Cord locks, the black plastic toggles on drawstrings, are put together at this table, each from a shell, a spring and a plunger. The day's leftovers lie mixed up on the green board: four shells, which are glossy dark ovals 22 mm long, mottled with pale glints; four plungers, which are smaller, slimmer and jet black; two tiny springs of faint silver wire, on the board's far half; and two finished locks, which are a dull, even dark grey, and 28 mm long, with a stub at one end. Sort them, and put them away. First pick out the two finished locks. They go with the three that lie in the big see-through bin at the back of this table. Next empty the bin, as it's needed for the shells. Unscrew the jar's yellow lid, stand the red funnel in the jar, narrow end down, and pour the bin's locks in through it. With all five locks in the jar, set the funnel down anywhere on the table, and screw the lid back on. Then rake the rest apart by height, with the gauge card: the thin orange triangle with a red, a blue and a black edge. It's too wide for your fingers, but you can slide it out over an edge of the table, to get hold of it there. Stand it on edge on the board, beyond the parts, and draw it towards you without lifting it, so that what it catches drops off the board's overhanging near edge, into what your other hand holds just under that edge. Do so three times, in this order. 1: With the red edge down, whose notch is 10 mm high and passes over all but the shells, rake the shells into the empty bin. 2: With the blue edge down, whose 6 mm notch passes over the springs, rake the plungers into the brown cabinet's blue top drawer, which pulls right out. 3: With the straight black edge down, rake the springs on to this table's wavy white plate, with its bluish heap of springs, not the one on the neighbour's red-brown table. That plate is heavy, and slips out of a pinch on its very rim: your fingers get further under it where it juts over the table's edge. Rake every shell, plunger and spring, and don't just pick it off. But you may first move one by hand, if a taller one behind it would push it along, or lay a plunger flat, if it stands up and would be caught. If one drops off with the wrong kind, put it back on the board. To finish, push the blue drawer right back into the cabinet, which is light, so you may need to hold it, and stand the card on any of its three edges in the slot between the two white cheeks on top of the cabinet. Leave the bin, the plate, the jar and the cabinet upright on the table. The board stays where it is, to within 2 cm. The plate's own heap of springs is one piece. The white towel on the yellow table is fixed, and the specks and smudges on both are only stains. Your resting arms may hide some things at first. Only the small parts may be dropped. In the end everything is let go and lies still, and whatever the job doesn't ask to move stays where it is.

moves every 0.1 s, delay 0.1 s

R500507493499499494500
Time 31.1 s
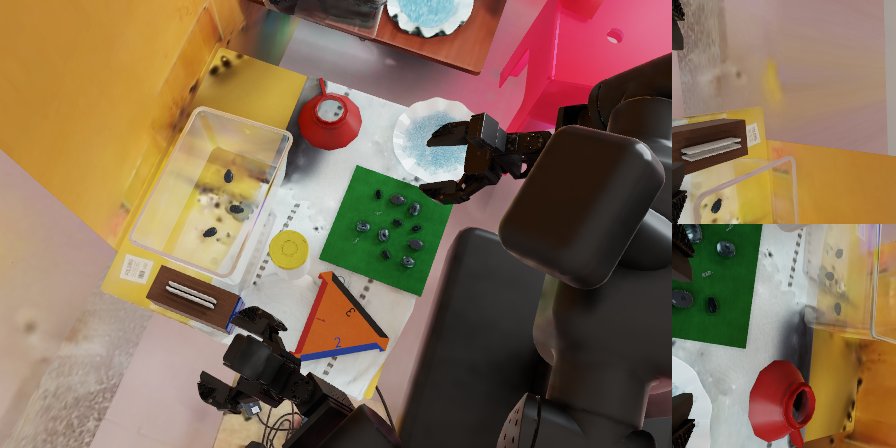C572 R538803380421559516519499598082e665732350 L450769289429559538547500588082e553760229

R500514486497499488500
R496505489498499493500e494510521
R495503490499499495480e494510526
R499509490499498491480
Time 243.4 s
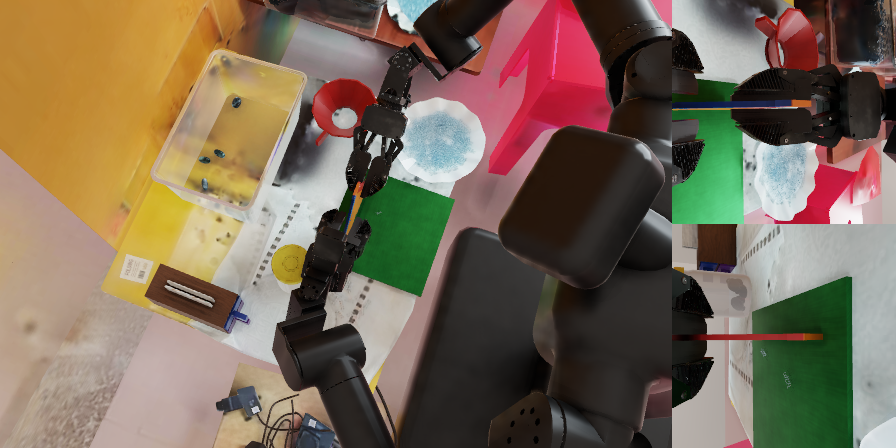C572 R512806366470550419594500465004e582710426 L508805356530550581593502464012e529751230

R498500502 L500502500
R499500502 L500502499
R499500502 L500502499
R498500502 L500502499
R498500502 L500502499
R499500502 L500502499
R499500502
R498500502
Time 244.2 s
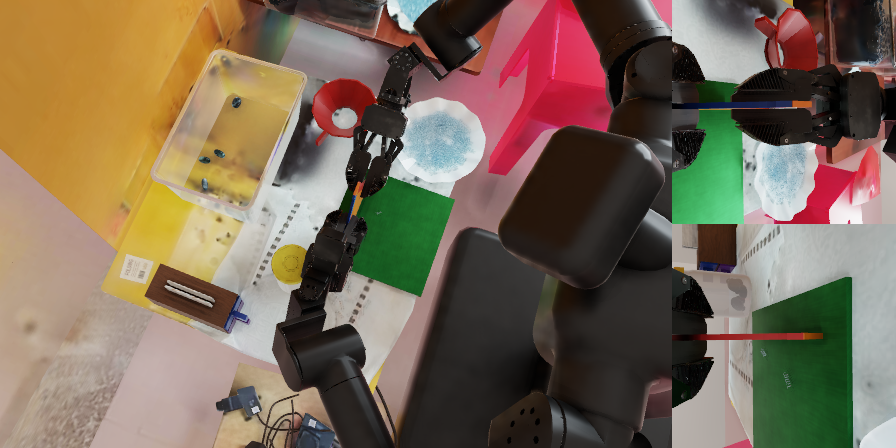C572 R512806366470550419594500465004e582710426 L508806356530550581593502464004e529751230

R498500502
R499500502
R499500502
R498500502
R498500502
R499500502
R499500502
R498500502
R498500502500500500518
R499500502500500500518
R499500501500501500515
R498499500500500501507
hold
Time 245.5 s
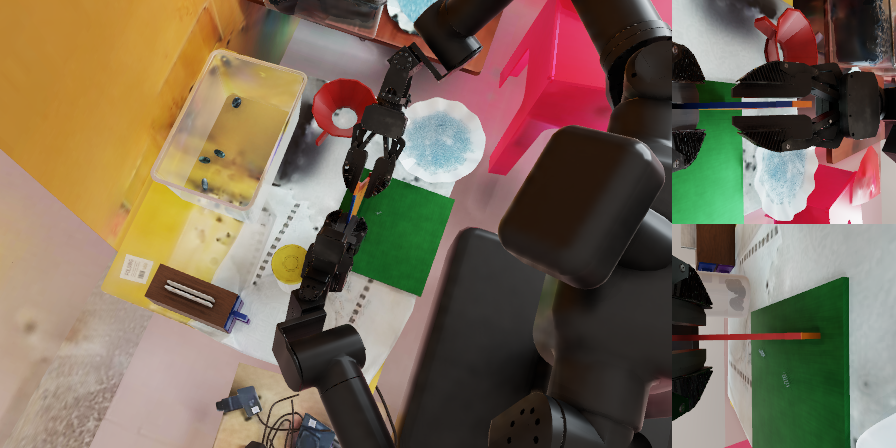C572 R512807366470550419594499465019e582711426 L508806356530550581593503464004e529751230

R498499501
R498499500
R498499500
R504492512
R510484524500501500500
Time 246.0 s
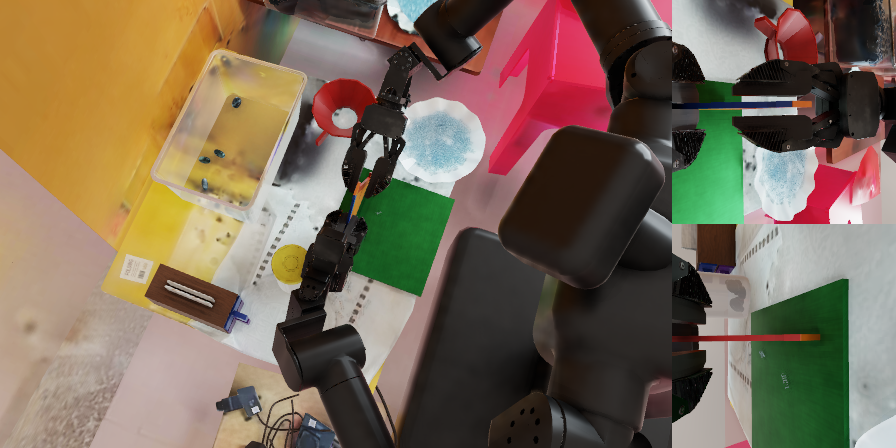C572 R512806367470550419594500465021e582710427 L508806356530550581593503464004e529751230

R510481532
R507486520499501500500
R513489513494507497500
R523489512490512494500
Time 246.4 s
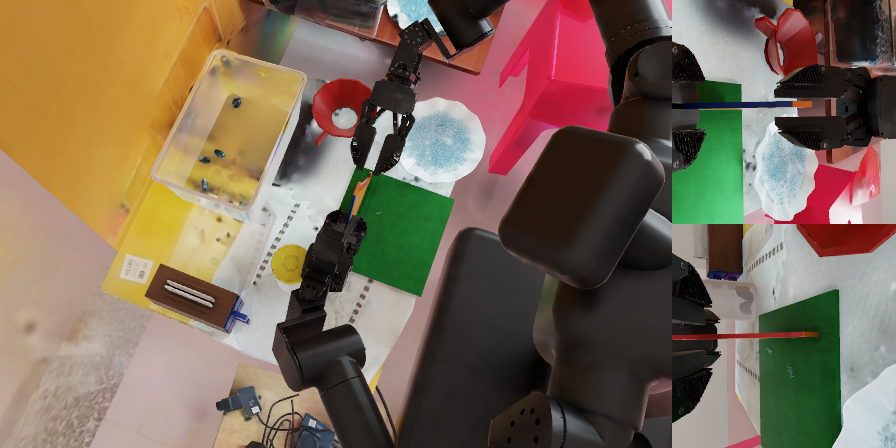C572 R516800376468549419593498462021e590707429 L508806356530550581593503464004e529751230

R531493510489514493500
R529493504488514493500
R528494502487514493500
R528494502487513493500
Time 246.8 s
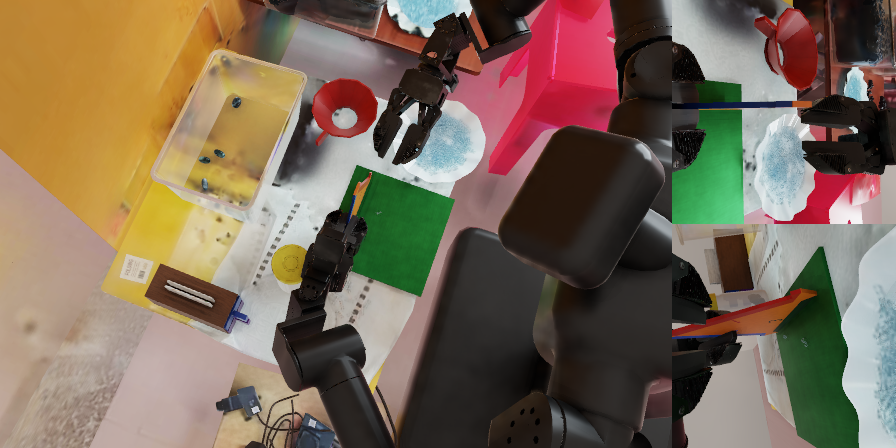C572 R526796380455539420582482446021e602705431 L508806356530550581593503464004e529751230

R529494503488513493500
R528494503488514493500
R528494503488514493500
R529494502488514493500
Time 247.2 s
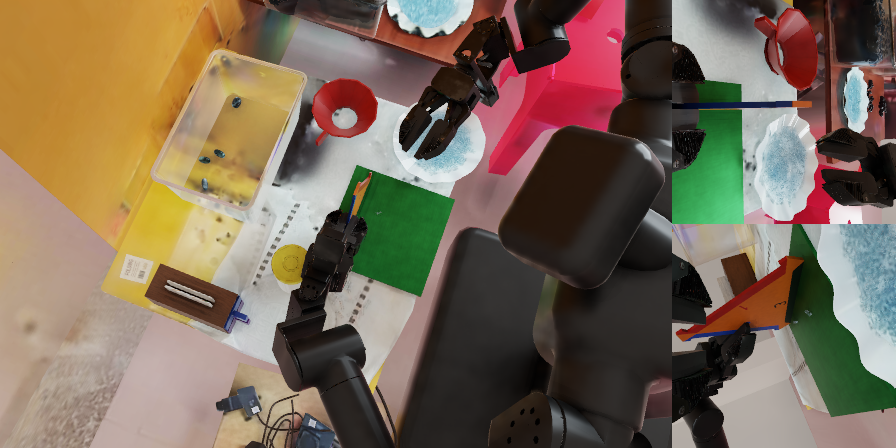C572 R537793382442530424567464435021e612703431 L508806356530550581593503464004e529751230

R528496504488514493500
R528498503487514493500
R527500504487514494500
R528502504488513493500
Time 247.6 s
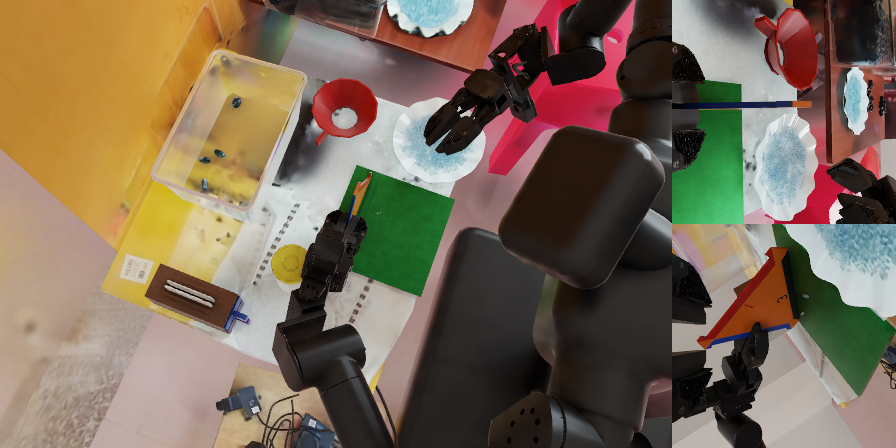C572 R547791385429523433548447431021e619702430 L508806356530550581593503464004e529751230

R527506505488513493500
R525507507488514493500
R526511505487513493500
R525512506487513493500
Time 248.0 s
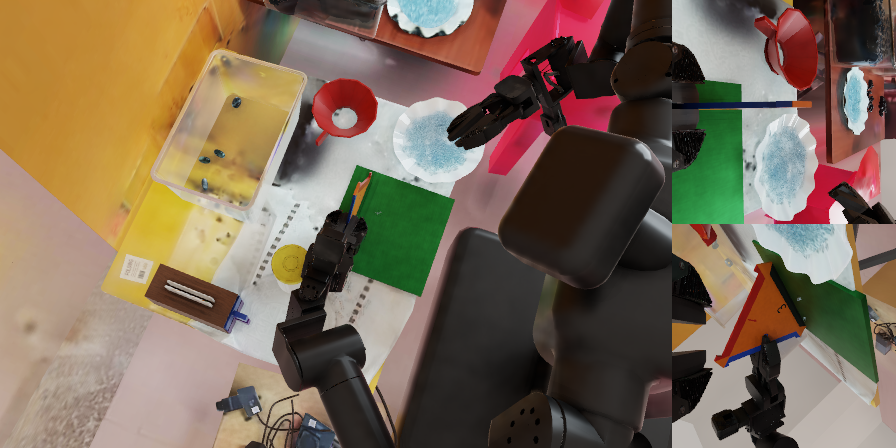C572 R557794389418519446528431433021e620704429 L508806356530550581593503464004e529751230

R525514504488513493500
R524513506488514493500
R523512505487513493500
R522512506487513494500
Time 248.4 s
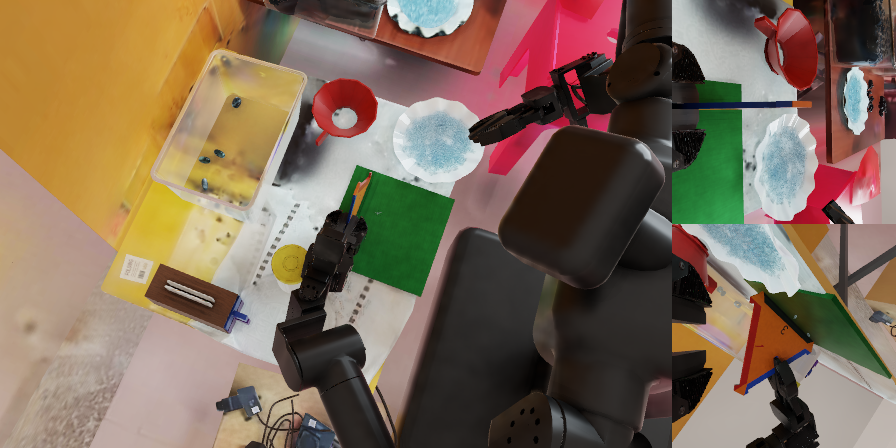C572 R567799392410520460507418443021e619709428 L508806356530550581593503464004e529751230

R522512507488513494500
R521512506488513494500
R521512507488514494500
R521512507487514494500
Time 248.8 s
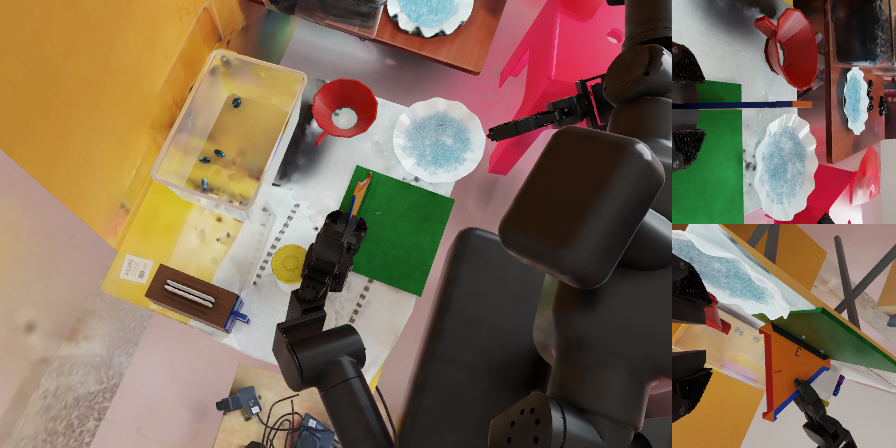C572 R576804397406523476489410459021e620712427 L508806356530550581593503464004e529751230

R519513507487514494500
R517514508488514494500
R508516505488513494500
R500516503490511495500e506503497
